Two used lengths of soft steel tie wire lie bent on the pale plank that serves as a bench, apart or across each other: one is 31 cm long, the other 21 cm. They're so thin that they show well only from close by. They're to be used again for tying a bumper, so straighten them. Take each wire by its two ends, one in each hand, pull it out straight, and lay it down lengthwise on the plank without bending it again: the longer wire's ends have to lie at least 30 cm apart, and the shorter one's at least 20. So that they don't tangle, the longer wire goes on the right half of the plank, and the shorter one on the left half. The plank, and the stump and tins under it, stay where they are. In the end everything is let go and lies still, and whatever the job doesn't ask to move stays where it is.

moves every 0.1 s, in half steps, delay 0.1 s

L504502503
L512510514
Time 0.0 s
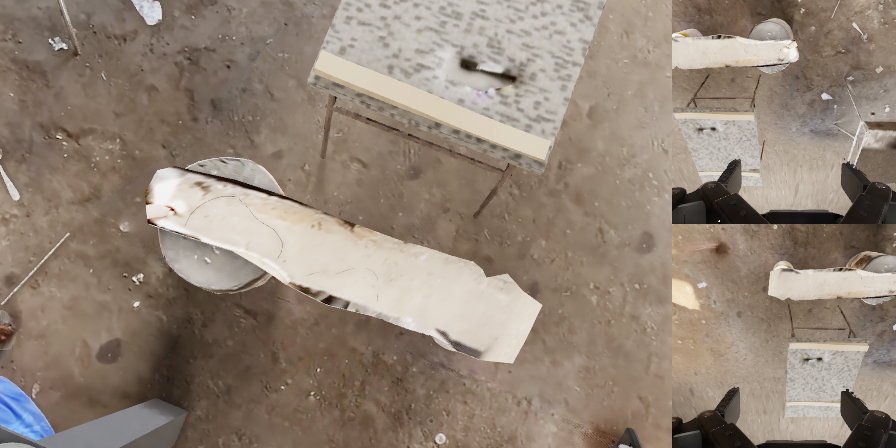C581 R570657230516588544407499536087 L412656293517588545407499537088

L524522531496500502500
L537536549495502504500
L549550563494502505500
L558564576494504505500
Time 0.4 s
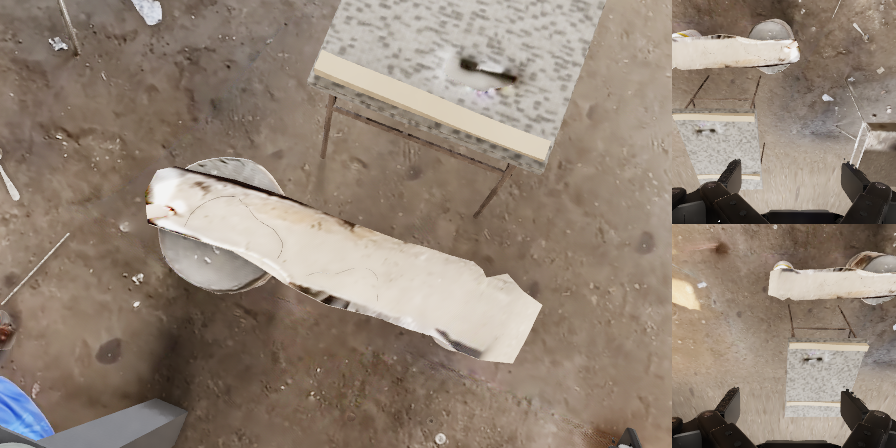C581 R570657230516588544407499536087 L418661301516589543408498538088

L565586586491502504500
L569604595490504507500
L571624599490502507500
L570646602488504508500
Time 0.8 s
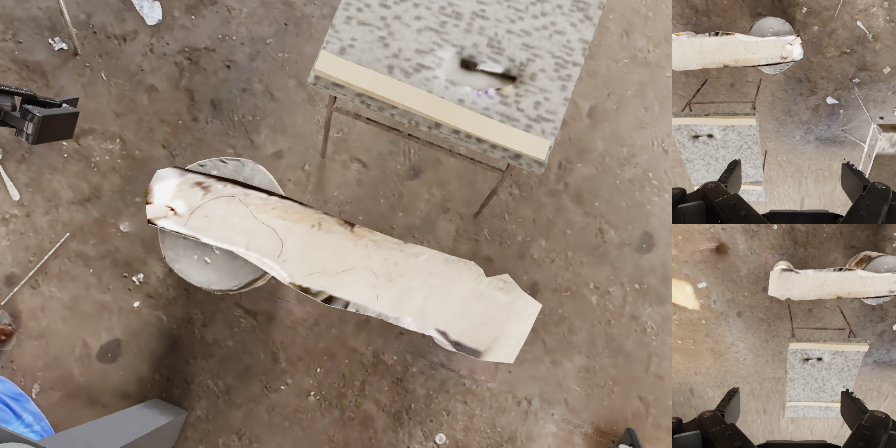C581 R570657230516588544407499536087 L429676315514591538408497540088

L566666599487504506500
L559690593487504506500
L550706584487504506500
L539724570487504509500
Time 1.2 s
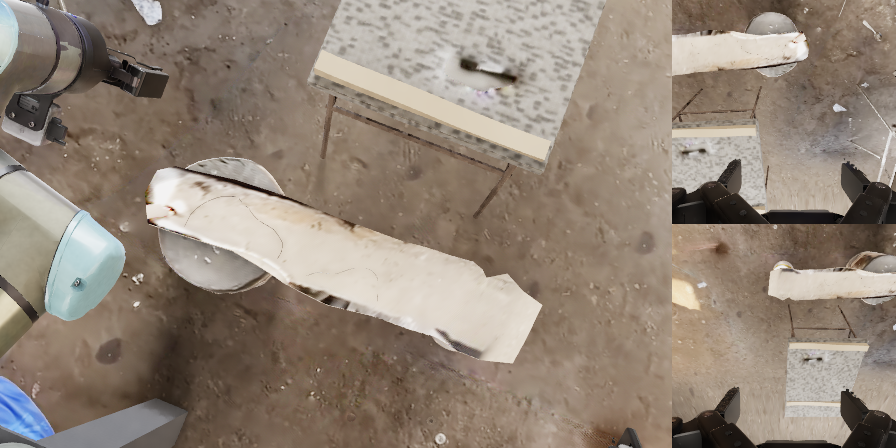C581 R570657230516588544407499536087 L441707333511595531409497542088

L527736556484504508500
L516744541486504507500
L503750523486504507500
L489752505486504507500
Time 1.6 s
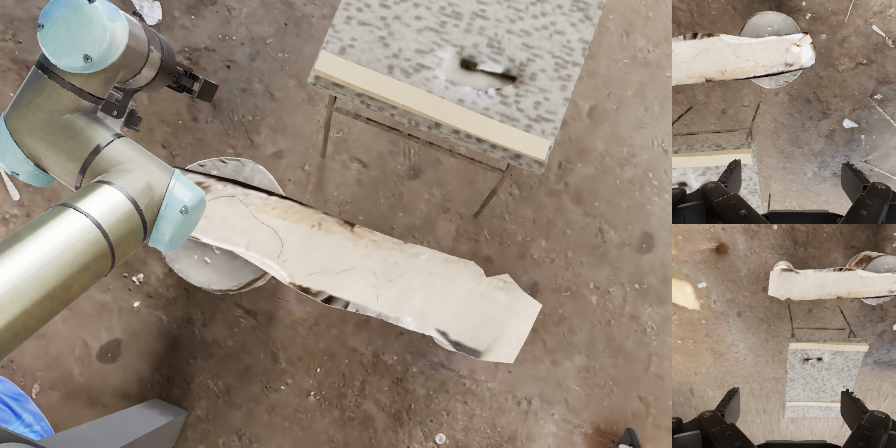C581 R570657230516588544407499536087 L446750342507597522411496545088

L477752485485504505500
L464742468487504504500
L456730452487504504500
L450716440487504506500
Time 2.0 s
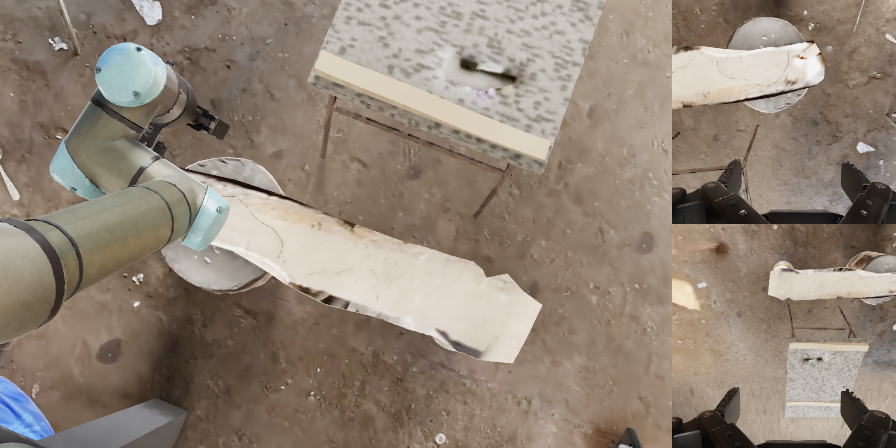C581 R570657230516588544407499536087 L442795340504599513412497547088

L446698431487504504500
L446676426488504504500
L444656423488502504500
L449632427490502503500
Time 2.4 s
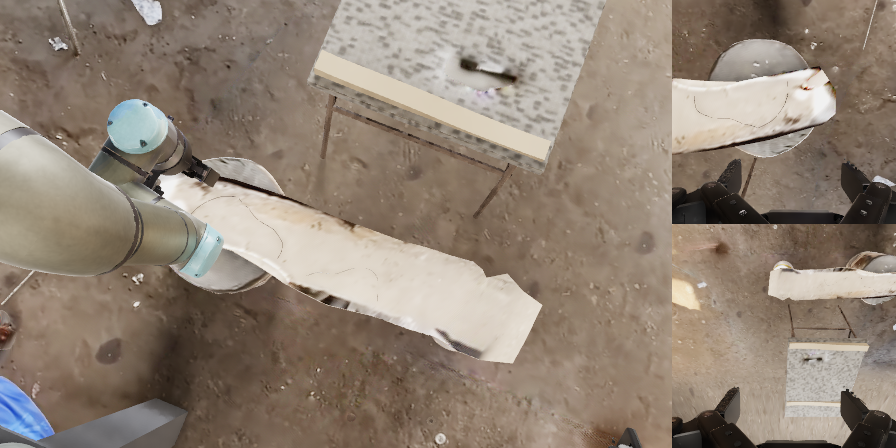C581 R570657230516588544407499536087 L431833326501600504413499550088

L453610432492502502500
L461586443
L472562456496500502500
L480536472
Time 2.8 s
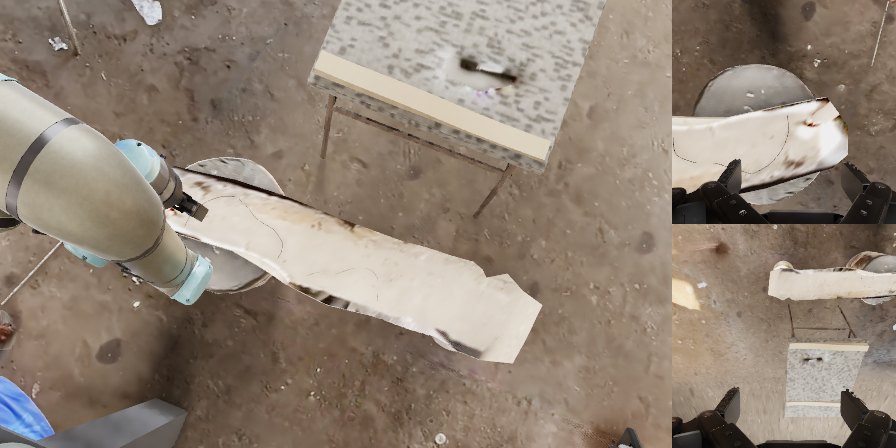C581 R570657230516588544407499536087 L424849316501600501414500551088

L491516487
L496506497
hold
hold
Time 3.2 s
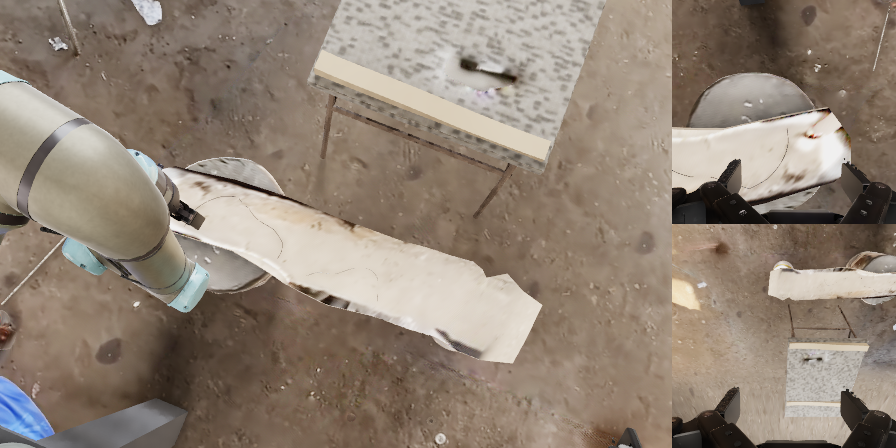C581 R570657230516588544407499536087 L423852313500600500414500550088

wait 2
R502502504
R508506512499500503500
R516512528497498504500
R526520543496498506500
R530530561497496508500
R534542577495496509500
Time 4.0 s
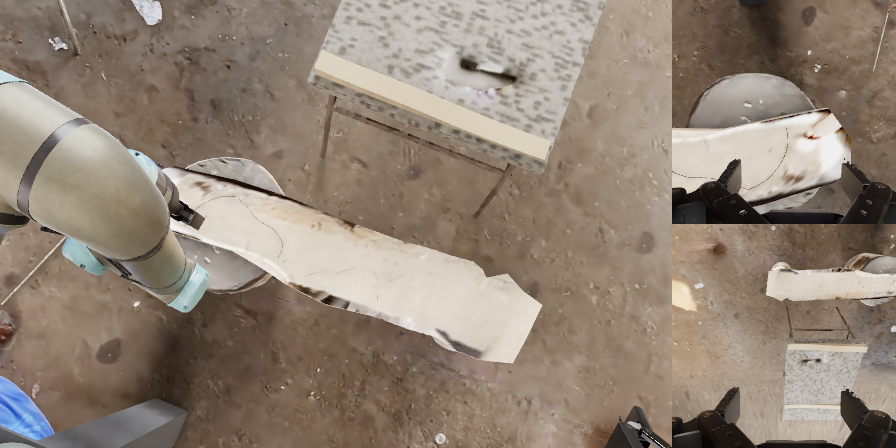C581 R573660235513589543406497535087 L423852313500600500414500550088

R532556596494494510500
R527572614492496511500
R520592631491494513500
R505612647488494512500
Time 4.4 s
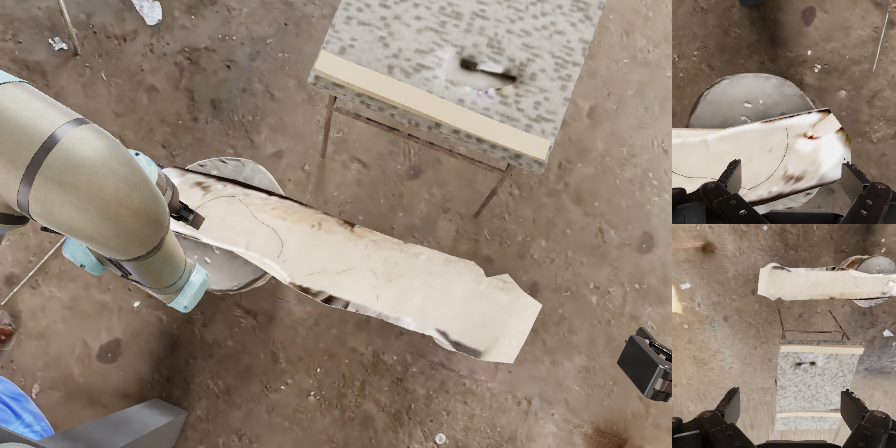C581 R579671253506592539406492533087 L423852313500600500414500550088

R488632657486494512500
R465654664485494510500
R442676667485494510500
R416698664486492507500
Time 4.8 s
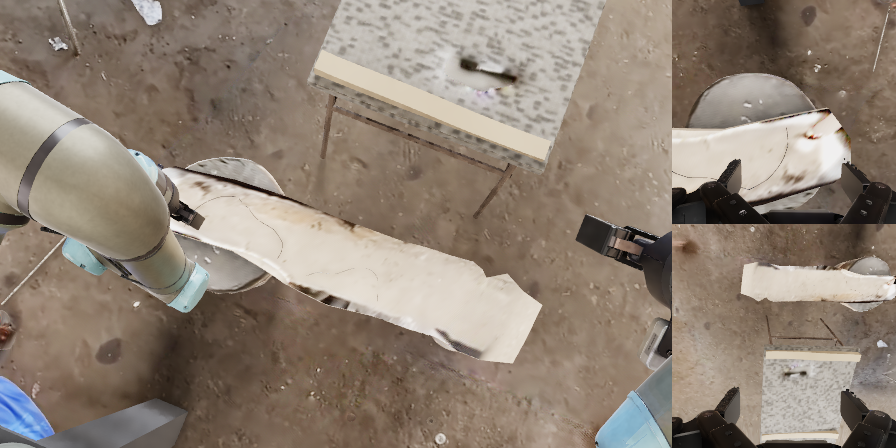C581 R574700285497595530405488529087 L423852313500600500414500550088

R389716655485494505500
R362734637484492503500
R341746616482494504500
R392660566488496504500
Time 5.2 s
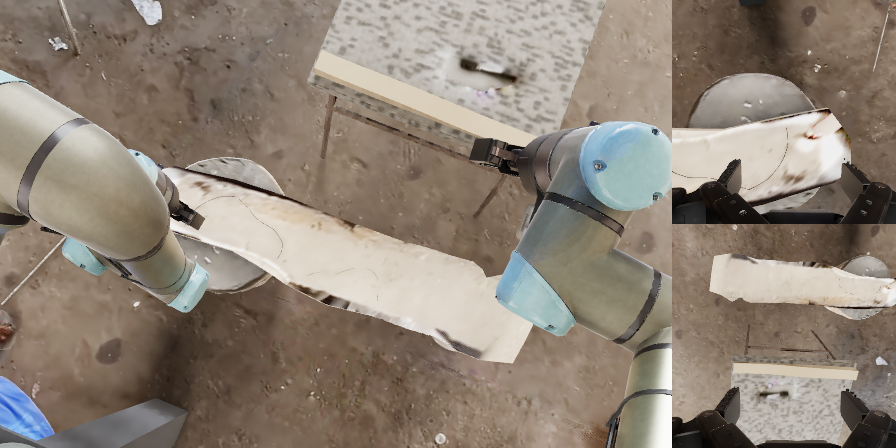C581 R551741311493598520404488526087 L423852313500600500414500550088

R383664548489496501500
R362688537490494498500
R375668531490496498500
R376664510490496498500
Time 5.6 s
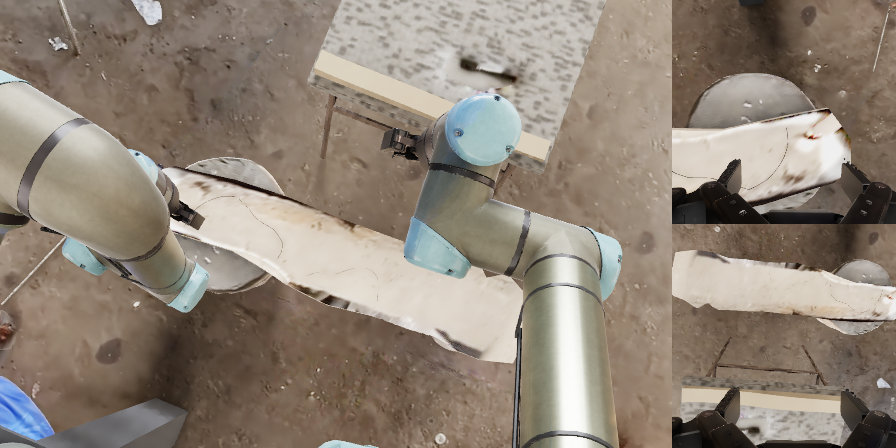C581 R531770318492599514404489524087 L423852313500600500414500550088

R361680495489496496500
R376662492492496497500
R386652476494496496500
R380660459493496495500
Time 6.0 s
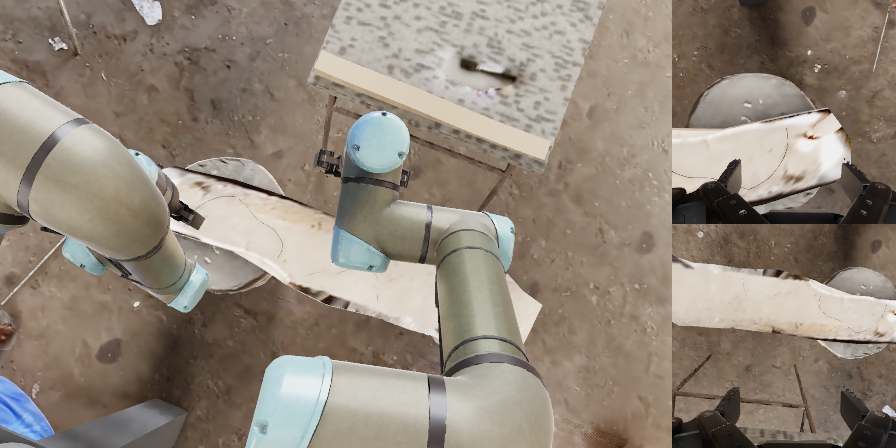C581 R509798317494599508403492523087 L423852313500600500414500550088

R340712434488494495500
R362690423490496494500
R382668420493496495500
R406640422495496494500
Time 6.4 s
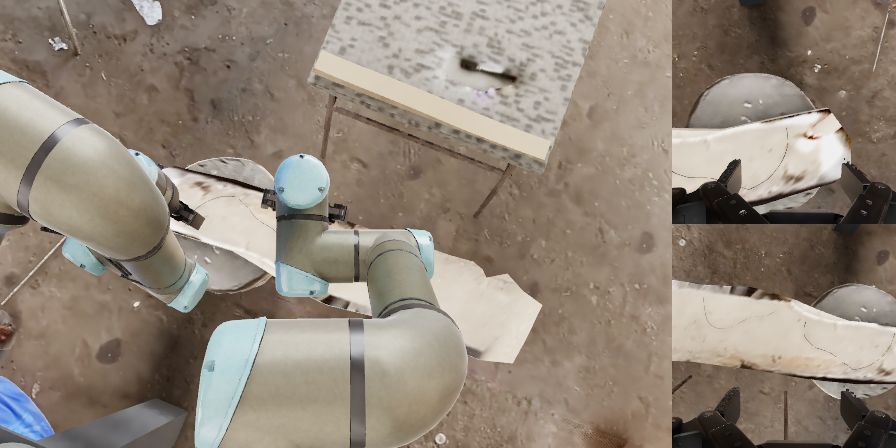C581 R482835304498600502402497520087 L423852313500600500414500550088

R426612432496496495500
R448582445
R470550466
R488522484
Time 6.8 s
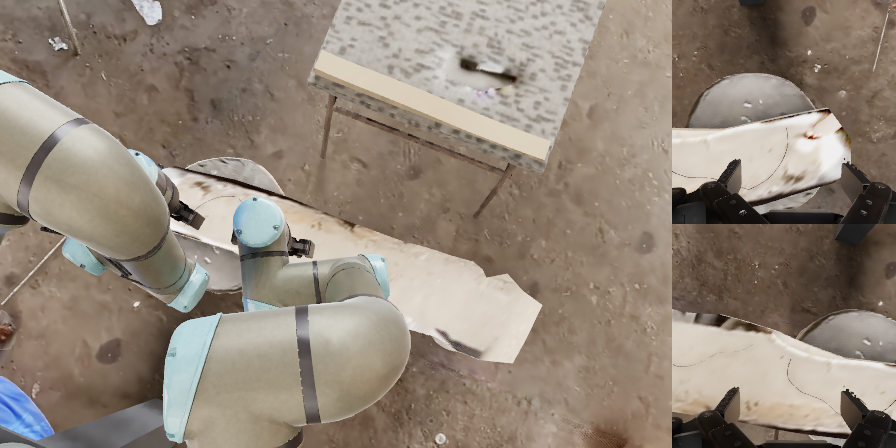C581 R472851294500600500402500518087 L423852313500600500414500550088

R496506495
hold
hold
hold
R501514502499502498460 L500510500500500500460
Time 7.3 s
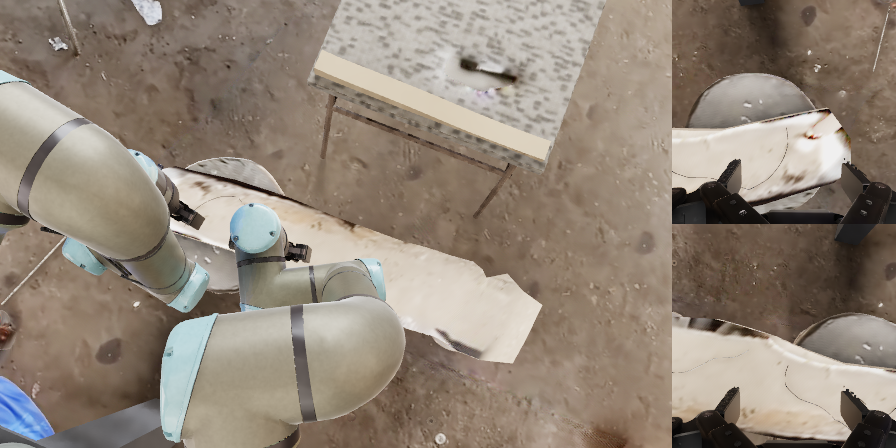C581 R471852293500600500402500518087 L423852313500600500414500550088

R502524504499504498460 L500522500500498500460
R503532505499506498460 L499532498500498500460
R501522502500504500460 L499524498500498500460
R502524504499504498476 L499524498500498500471
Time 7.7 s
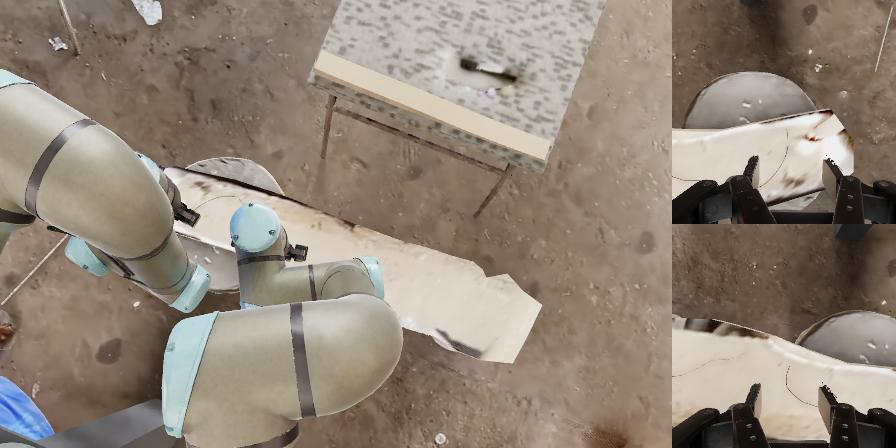C581 R471856294501600500402501520050 L423856313500600500413500550053

R502526504499504498483 L500524500499498498483
R501534506 L500532500499498498495
R501532506500506500500 L500532500499498498500
R501532506500506500500 L499534498
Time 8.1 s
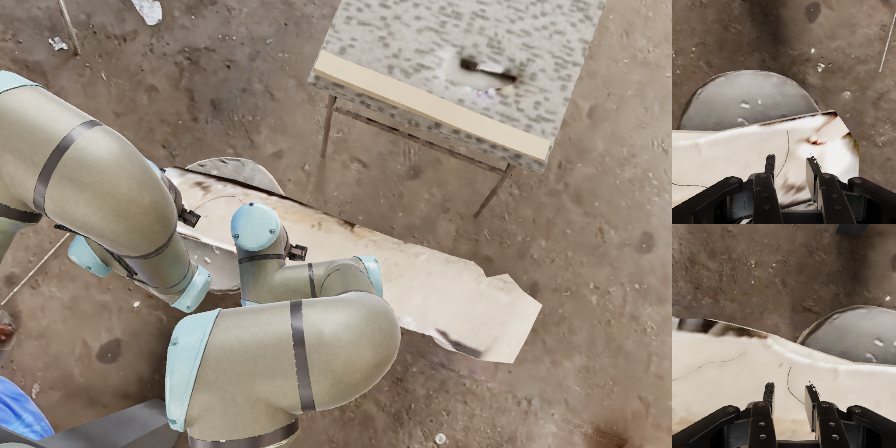C581 R471861295501600499403502523029 L422861313501600500413501549030

R503532505499506498500 L499532498500496500500
R502526504 L499524498
R502526504499504498500 L500524500
R502526504500506500500 L500524500
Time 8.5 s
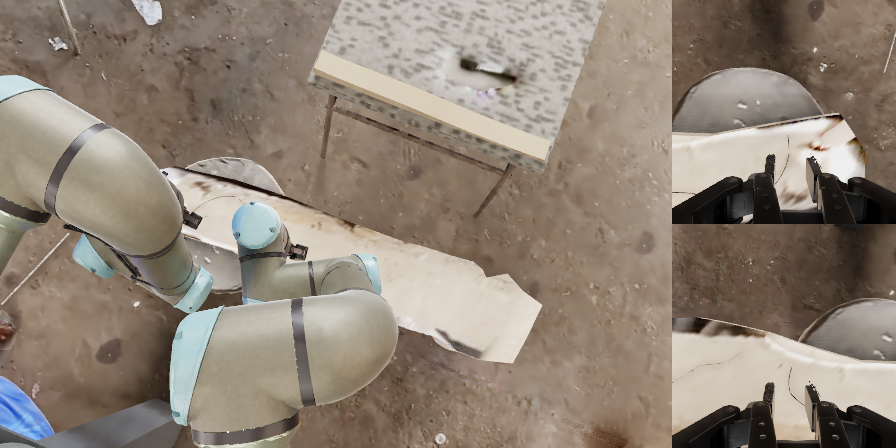C581 R472866296502600499403502526029 L422866313501600500412501547030

R503528505499506498500 L500528500500498500500
R502524504 L500524500
R502522504499504498500 L500522500500496500500
R501522502 L499520498
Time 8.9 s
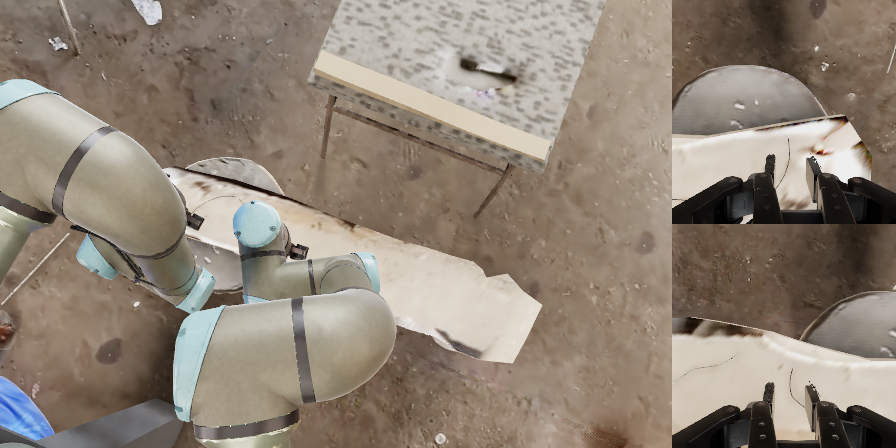C581 R472871297503600498404503529029 L422871313501600500411501546030

R502520504500504500500 L499518498
R501516502 L499516498
R501514502500504500500 L500514500
R501514502 L500514500497498499500
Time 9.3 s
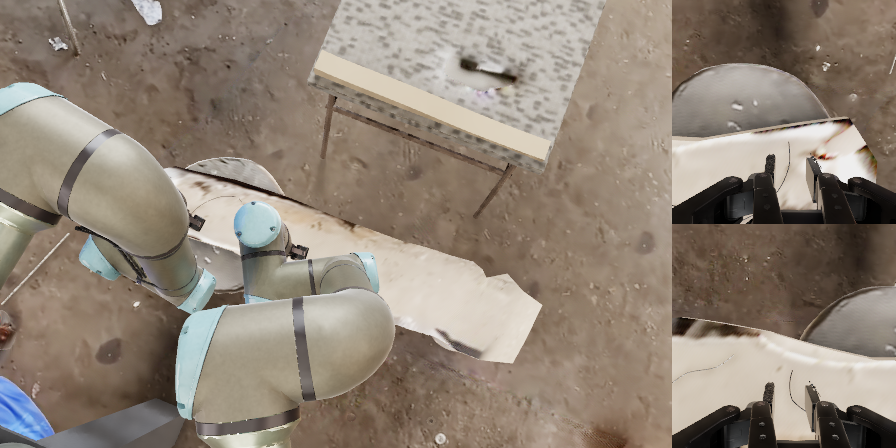C581 R472874297503600498405503530029 L422874313501600500411501546030

R502512504 L500510500
R501510502 L502510499
R501508502499502498500 L501508497
R503510501 L502510499
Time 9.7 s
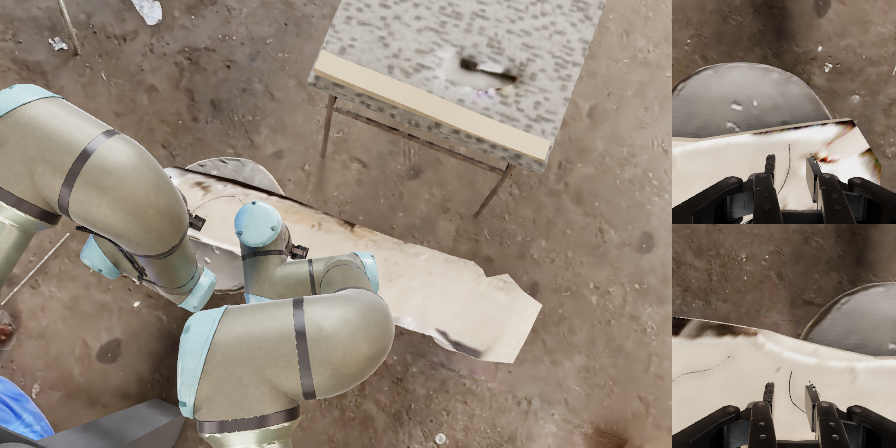C581 R472876297503600498405503531029 L422876313501600499411502545030

R501508502 L499508498
R500508500 L500508500
R501506502500502500500 L500506500
R501508502 L500506500
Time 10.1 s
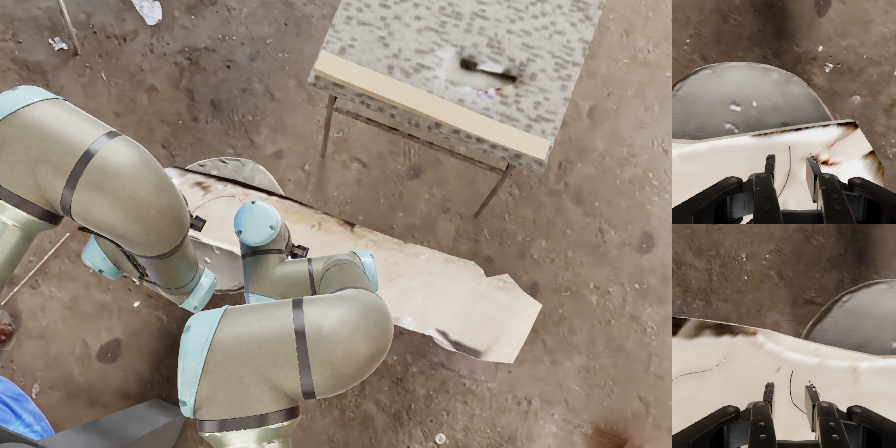C581 R472878298504600498405504532029 L422877313501600499411502545030

R501506502 L500506500
R501506502 L499506498500498500500
R500506500 L502506499
R500506500 L502506499
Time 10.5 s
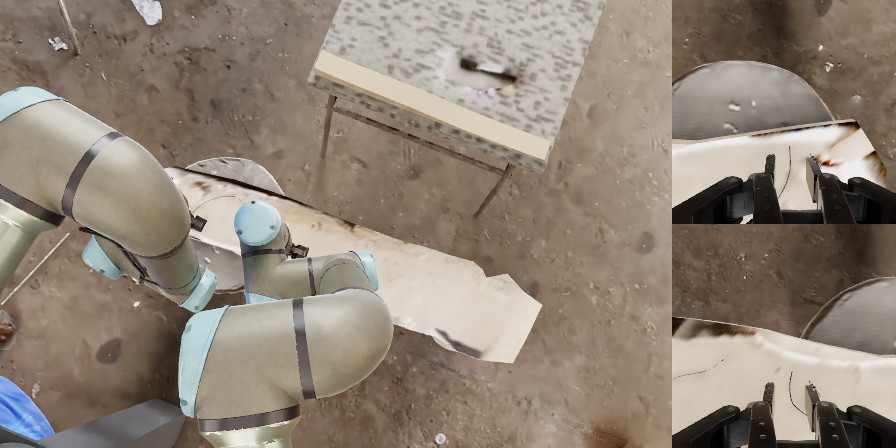C581 R472878298504600498406504533029 L422878313501600499410502544030

R502506499500502500500 L500506500
R501506502 L500506500
R501506502 L499506498
R501506502 L500506500
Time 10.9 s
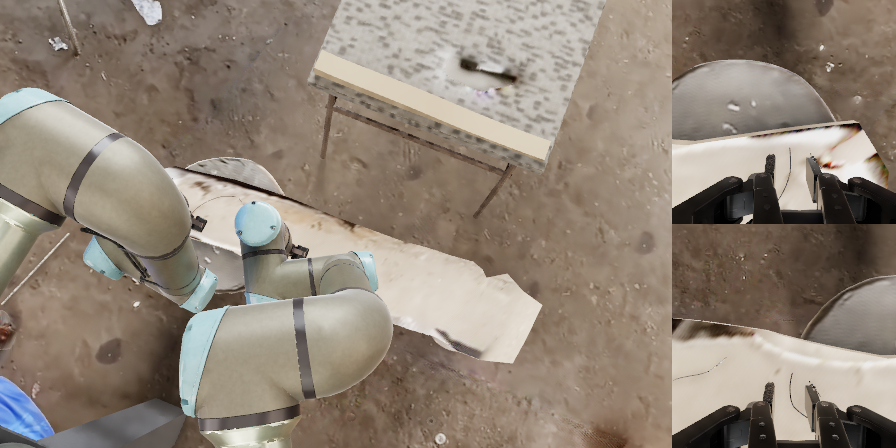C581 R472879298504600498406504534029 L422879313501600499410502544030

R502506499 L500504500
R503504501 L500504500
hold
hold
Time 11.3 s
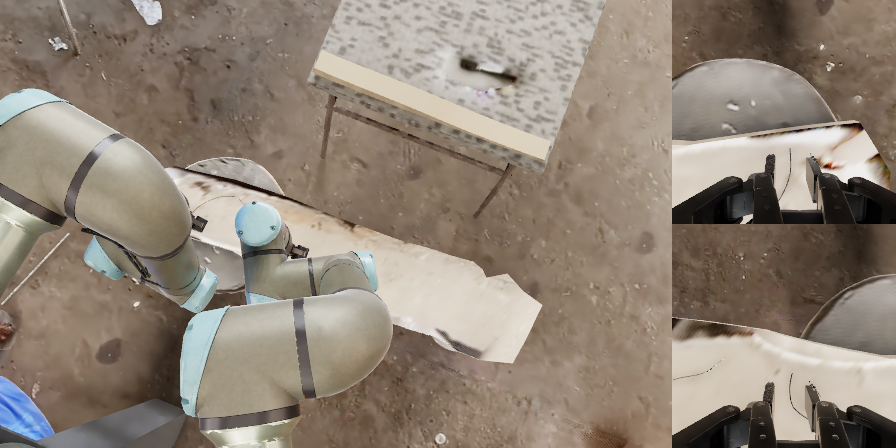C581 R472880298504600498406504534029 L422880313501600499410502544030

hold
hold
R500502500500502500485 L503500501500498500485
R500504500500502500485 L503502501500498500485
R498504501500502500486 L503504501500498500486
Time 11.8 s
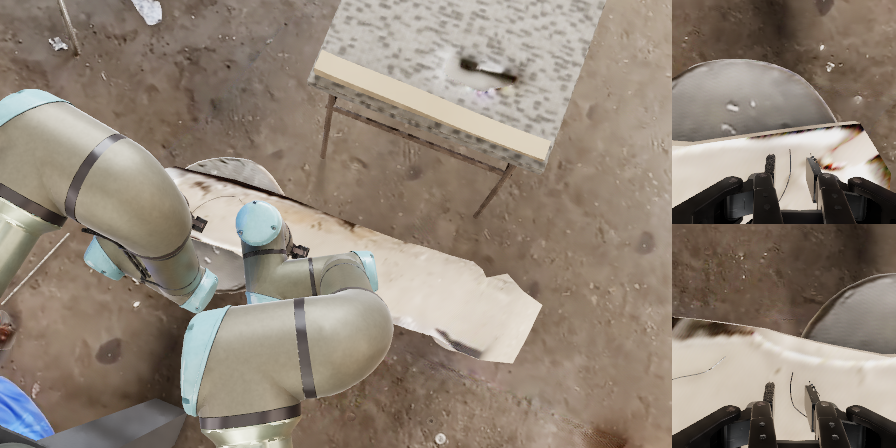C581 R472880298504600498406504534022 L422880313501600499410502544024

R500504500 L501506502
R500504500 L501506502
R499504498 L501506502
R498504501 L500506500
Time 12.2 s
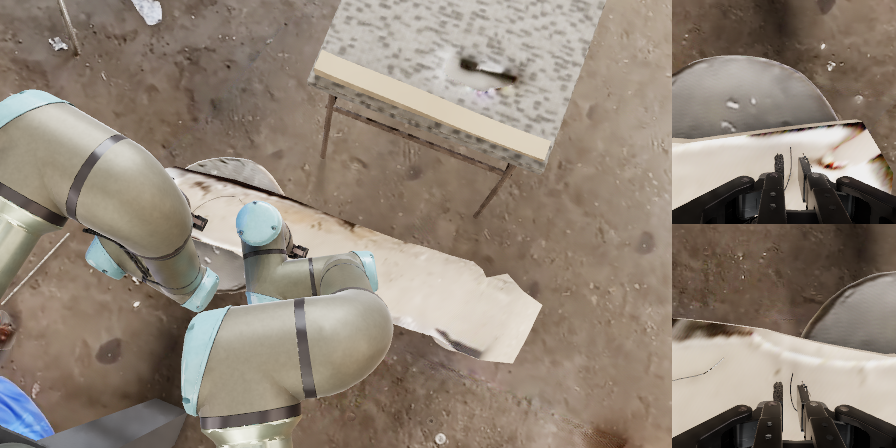C581 R472881298504600498406504535015 L422881313501600499410502543016

R498504501500502500500 L501506502
R498504501500502500492 L501504502500500500492
R499504498500502500492 L501504502500500500492
R499504498500502500492 L500506500500500500492
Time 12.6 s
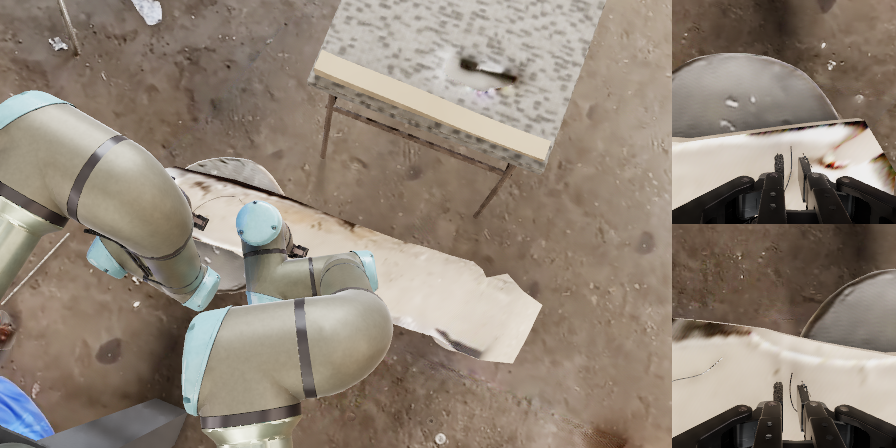C581 R472882298504600498407504535007 L423882314501600499410502543009

L501506502
R498502501 L500504500
hold
L499502498
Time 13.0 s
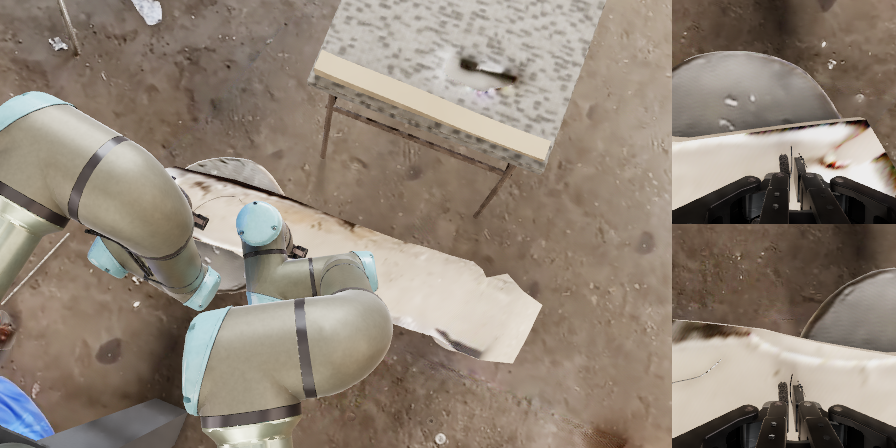C581 R472883298504600498407504536006 L423883314501600499410502543007

R499502498
hold
L500502500
R498502501
hold
L500502500
R502502499
hold
L500502500
R501502502
hold
L500502500
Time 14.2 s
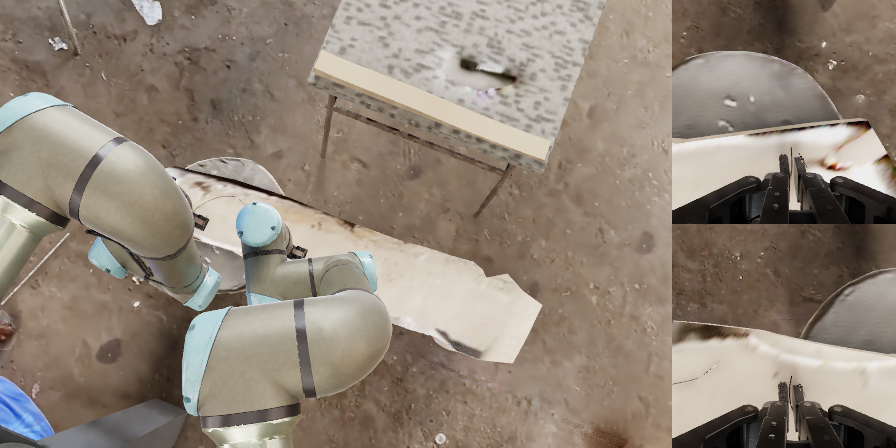C581 R472883298504600498407504536006 L423884314501600499410502543007

R500502500
hold
hold
R500502500 L500502500
hold
hold
L500502500
R500502500
hold
L500502500
R500502500
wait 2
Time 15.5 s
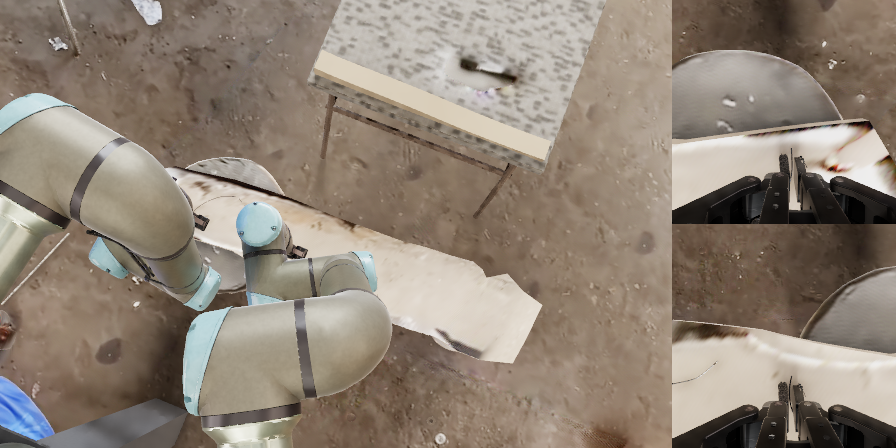C581 R472884298504600498407504536006 L423885314501600499410502543008

hold
hold
hold
hold
L500502500
R500502500
hold
hold
hold
hold
hold
hold
L500502500
R500502500
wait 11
L500502500
R500502500
hold
hold
hold
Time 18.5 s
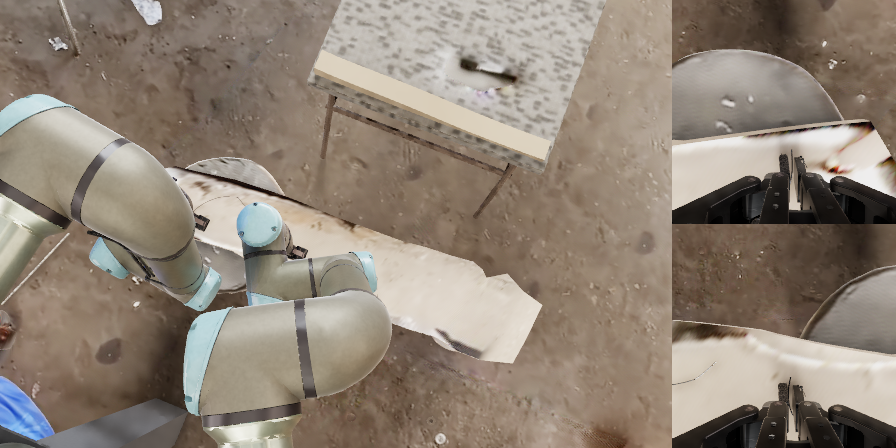C581 R472885298504600498407504536007 L423885314501600499410502543008

hold
hold
hold
L502502499
R500502500
hold
hold
hold
hold
hold
hold
L500502500
hold
hold
hold
hold
hold
hold
hold
L500502500
hold
hold
hold
hold
hold
hold
hold
L500502500
hold
hold
hold
hold
hold
hold
hold
L500502500
hold
hold
hold
hold
hold
hold
hold
L500502500
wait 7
L500502500
L500504500
hold
hold
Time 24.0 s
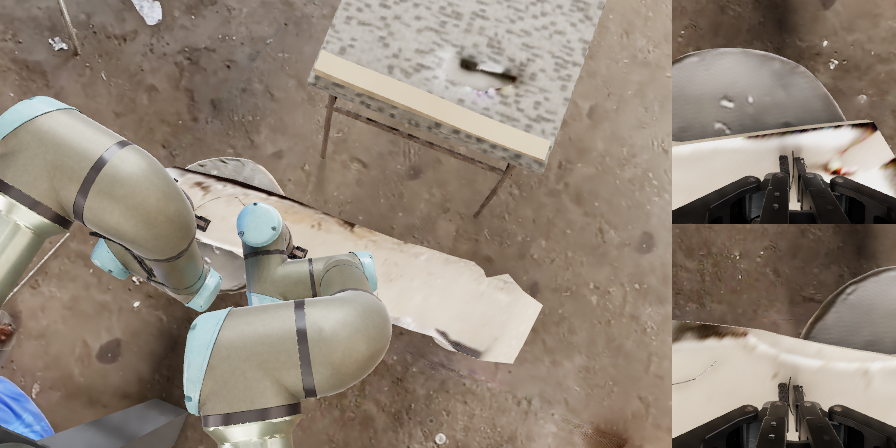C581 R472885298504600498407504536007 L423887314501600499410502543008

hold
R500500504
R500500504
R500500504
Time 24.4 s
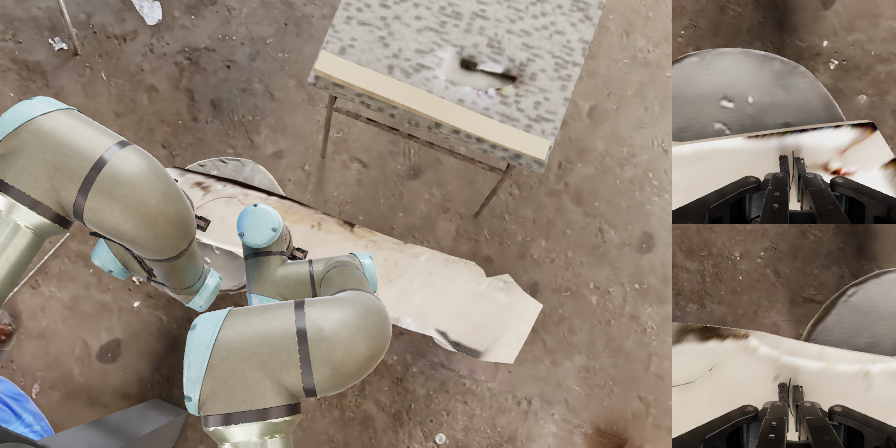C581 R472885298504600498407504536007 L423887314501600499410502543008

hold
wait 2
R501500502500500500493 L500500500500500500493
R501500502500500500493 L500500500500500500493
R500500500500500500493 L500500500500500500493
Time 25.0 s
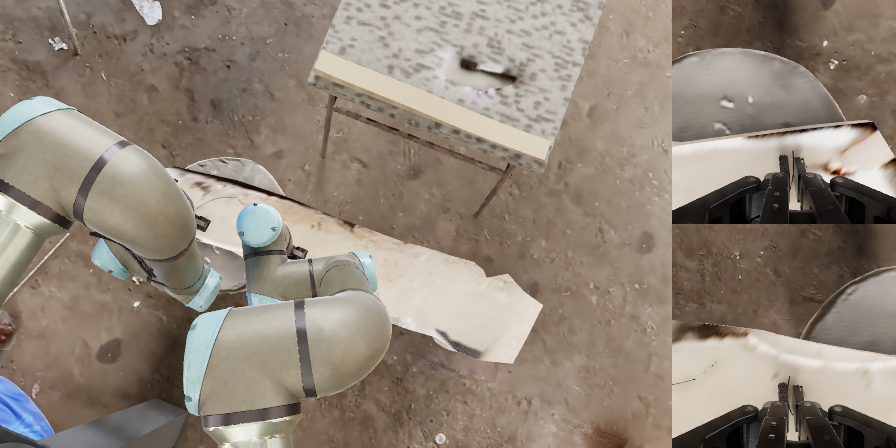C581 R472885298504600498407504536003 L423887314501600499410502543005

R500500500 L500500500
R500500500
R504500489 L500498500
R502498495 L499496498
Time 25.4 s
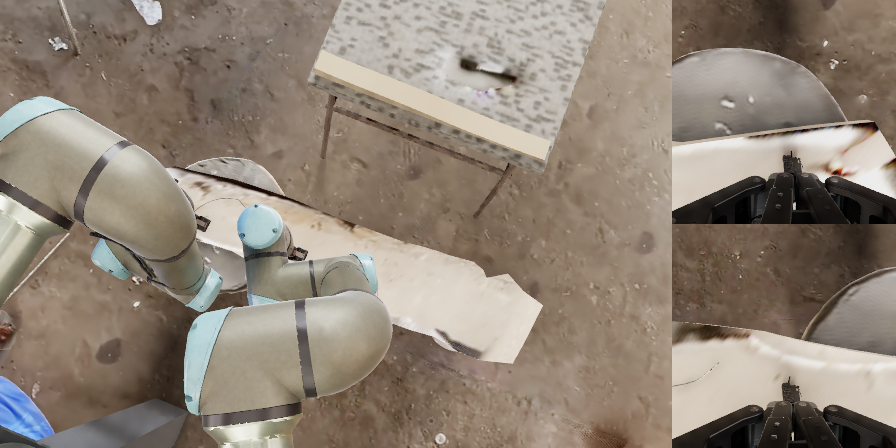C581 R473885297504600498407504536000 L423887314501600499410502543001

hold
hold
L502498504
L502498504
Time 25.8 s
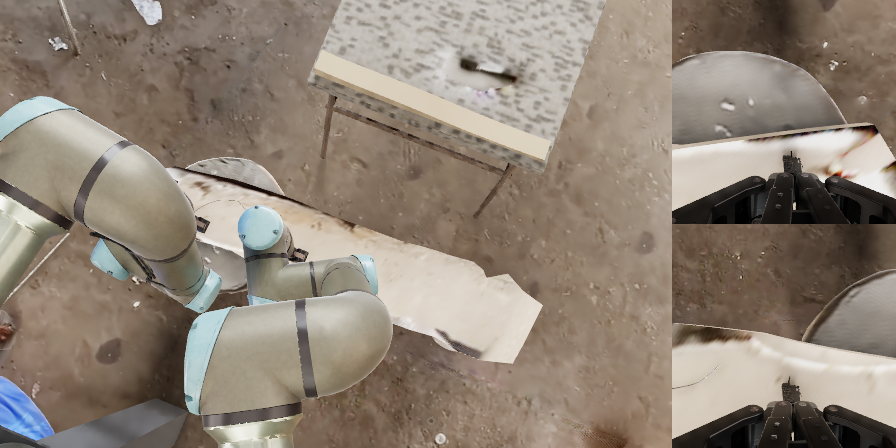C581 R473885297504600498407504536000 L423887313501600499410502543001

L502498504
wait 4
R499494498 L500494500
R499488498 L500490500
R502486499497484499499 L497488499500514500500
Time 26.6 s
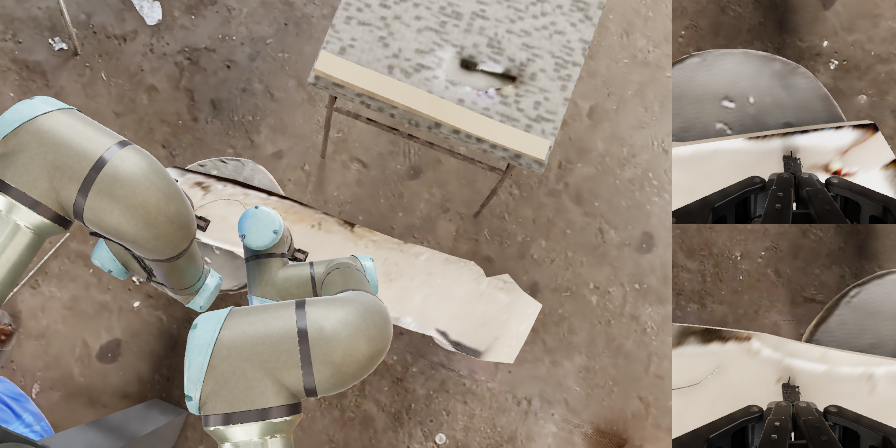C581 R473885296504600498407504536000 L423886314501600499410502543001

R503486501498470501499 L494490501500528500500
R506490499498458501499 L492492502500540500500
R507490501501460502499 L490492503500538500500
R507490501501458502499 L492494502500538500500
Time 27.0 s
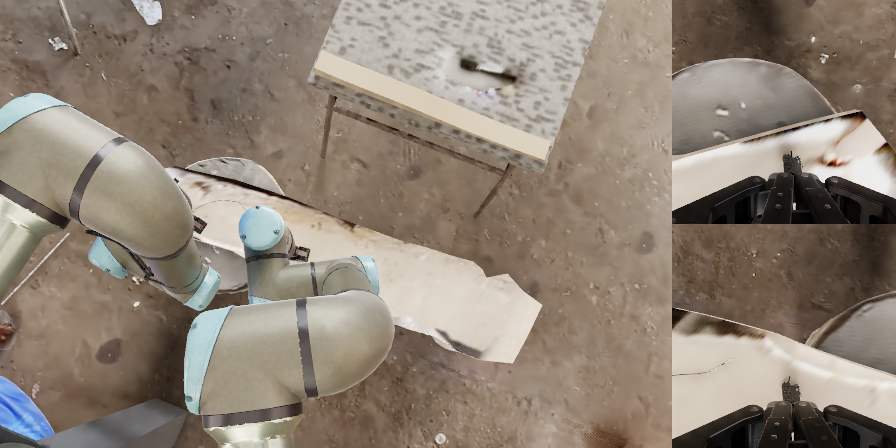C581 R473883296504600497402504519000 L422884314501600499418502558001

R507488501501458502499 L490494503500538500500
R507488501501458502499 L490494503500540500500
R505488502501458502499 L490492503500540500500
R505490502499458503499 L492492502500538500500
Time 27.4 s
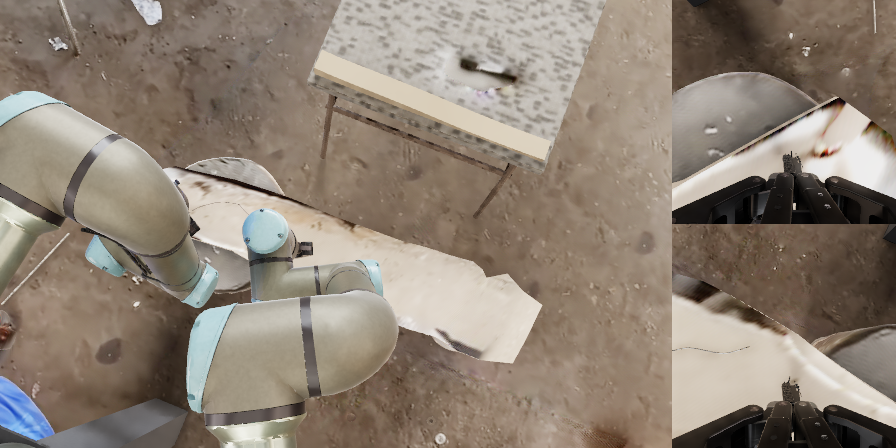C581 R475882295504600499401503489000 L421883315501600499438502578001

R504490500498458501499 L492492502500538500500
R506490499500460500499 L490492503500538500500
R506490499500460500499 L490492503500540500500
R507490501501458502499 L490494503501538502500
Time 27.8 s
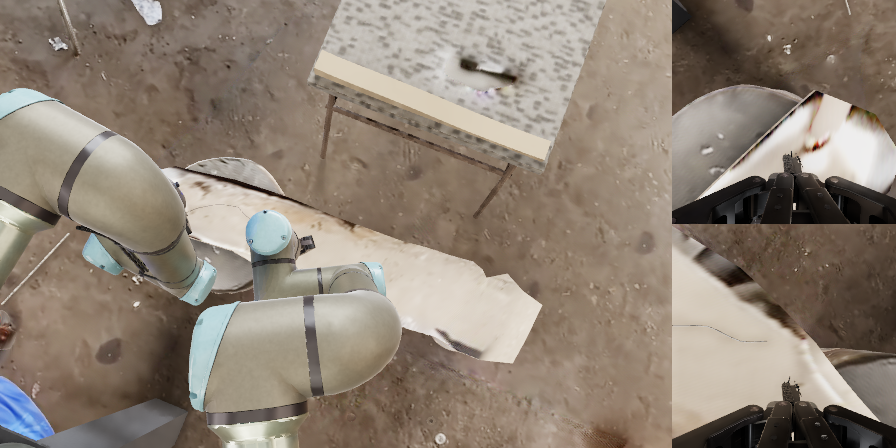C581 R476881295503600499407503464000 L419881315501600499458501591001

R507488501499458503499 L492494502501538502500
R506488499499458503499 L492492502500538500500
R506488499499460503499 L492492502500540500500
R507490501501458502499 L489492501500540500500
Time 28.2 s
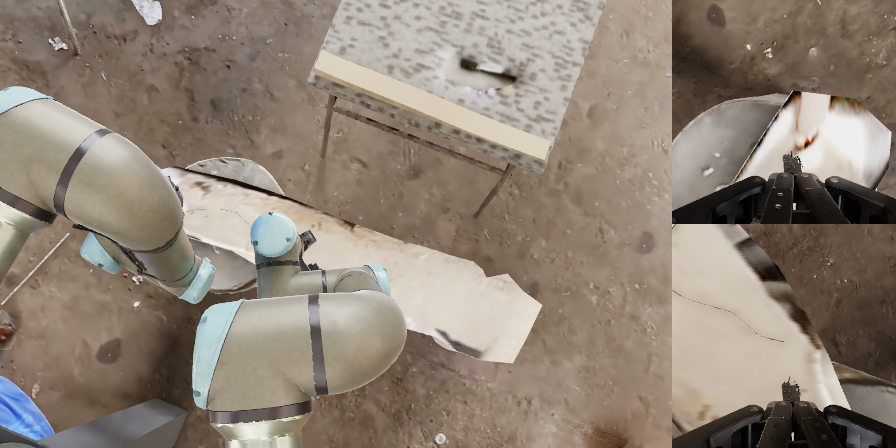C581 R477880294502600499420501440000 L418880316500600499482501598001

R507490501501458502499 L490494503500540500500
R505490502501458502499 L490492503500538500500
R506490499499458503499 L492492502500538500500
R506490499501458502499 L492492502500538500500
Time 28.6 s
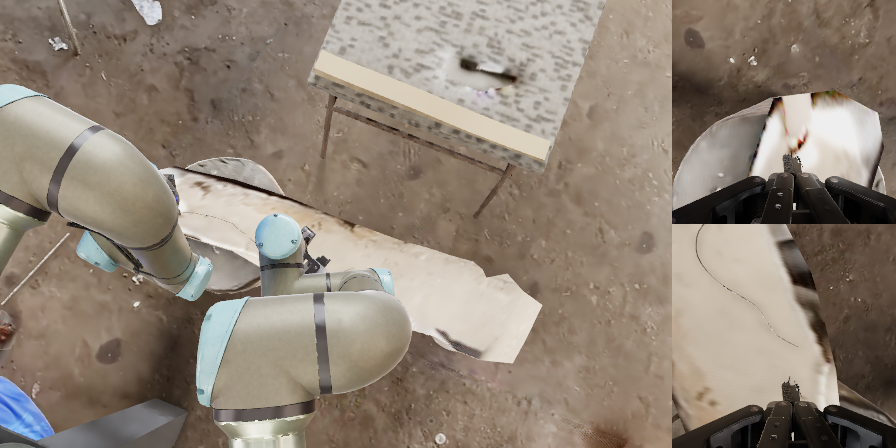C581 R479879294502600499436500424000 L417879317500600499503501600001

R506488499500458500499 L493492504500538500500
R504488500500460500499 L491494504500538500500
R507488501498460501499 L492494502500538500500
R504492500499474503499 L494496501500526500500
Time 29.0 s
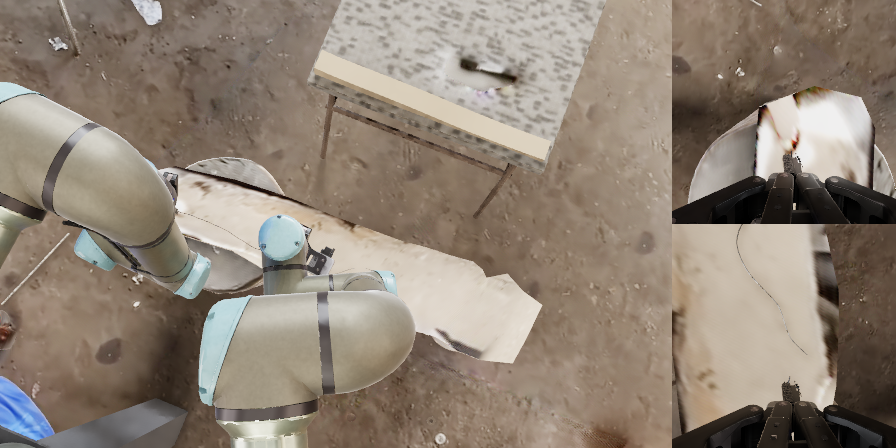C581 R480878293501600499460499408000 L416877318500600500530500595001

R501494502501488502499 L497498499500512500500
R499496503
R500496504
R499496503
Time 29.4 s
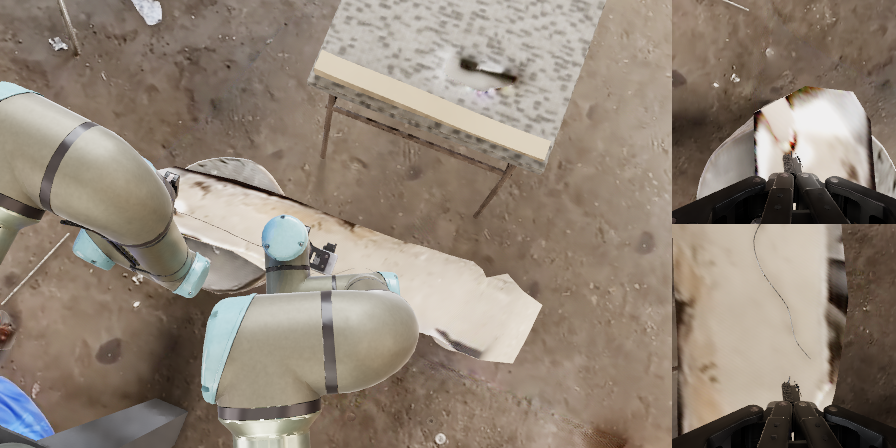C581 R480877293500600499465499406000 L415877318500600500535500594001

R499496503
hold
hold
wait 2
R512500496 L510500497
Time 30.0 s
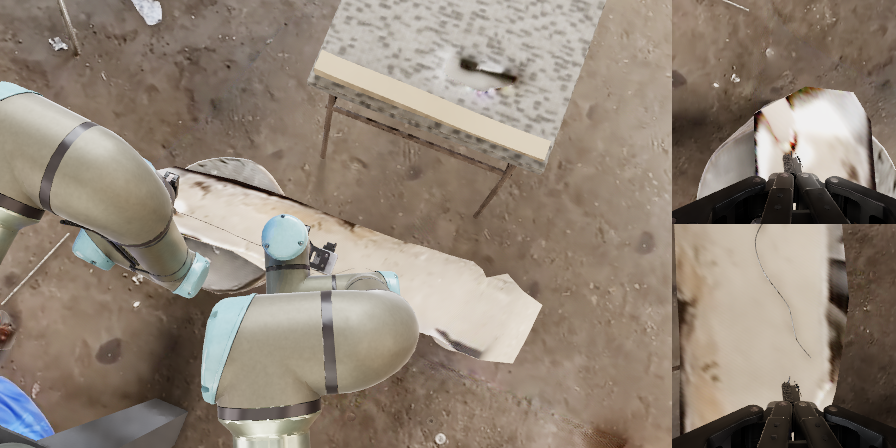C581 R480877293500600499465499406000 L415877318500600500535500594001

R524500495 L522500494
R533500495 L531500491
R533500495 L534500492
R532500493 L534500492
